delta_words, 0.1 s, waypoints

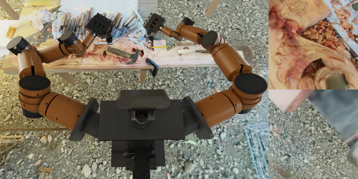R 144 1051 863, 27 96 7, 13 3 -99, 27, tips -96 -75 148, -102 -120 146, -66 -121 139, -37 -90 43, -19 -109 36. L -195 923 741, 5 100 4, -16 -4 99, 23, tips -96 81 142, -86 102 145, -61 116 141, -37 90 42, -18 109 36. Camera 1037, -1 95 32, 100 1 0

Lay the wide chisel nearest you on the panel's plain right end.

R right 10 up 40 near 10 tipaway 0 close 2t500500500i500499501r500500499l499500499 L right 0 cw 1 close 1t500501499i500501500m500501500r500500500l500500500
